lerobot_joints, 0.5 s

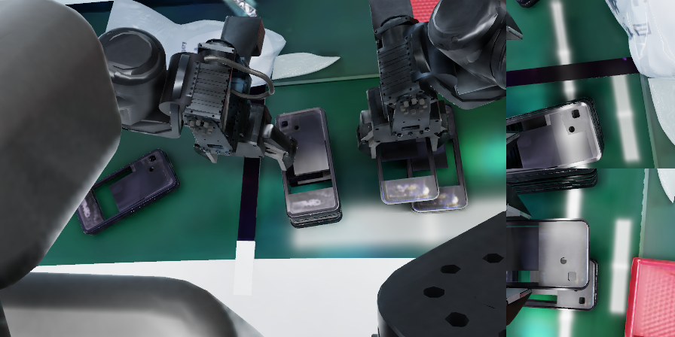R joints -49 -45 79 -88 -127 48 -60, 360 -192 66, 0 1 -100, 13 -99 -1, 73. L joints -53 23 -89 -87 137 27 73, 338 12 73, 0 0 -100, -11 -99 0, 94. Camera 4 -192 879, 36 23 -91, 8 -97 -21
{"right_j1.pos": -49.1, "right_j2.pos": -44.6, "right_j3.pos": 78.6, "right_j4.pos": -88.2, "right_j5.pos": -127.0, "right_j6.pos": 48.2, "right_j7.pos": -59.9, "right_grip.pos": 68, "left_j1.pos": -53.2, "left_j2.pos": 23.1, "left_j3.pos": -89.5, "left_j4.pos": -86.8, "left_j5.pos": 137.3, "left_j6.pos": 27.1, "left_j7.pos": 72.9, "left_grip.pos": 88}

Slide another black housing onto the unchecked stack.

{"right_j1.pos": -48.7, "right_j2.pos": -45.2, "right_j3.pos": 79.4, "right_j4.pos": -82.0, "right_j5.pos": -121.1, "right_j6.pos": 49.9, "right_j7.pos": -51.9, "right_grip.pos": 56, "left_j1.pos": -49.6, "left_j2.pos": 15.5, "left_j3.pos": -87.0, "left_j4.pos": -82.6, "left_j5.pos": 137.9, "left_j6.pos": 13.7, "left_j7.pos": 76.7, "left_grip.pos": 88}
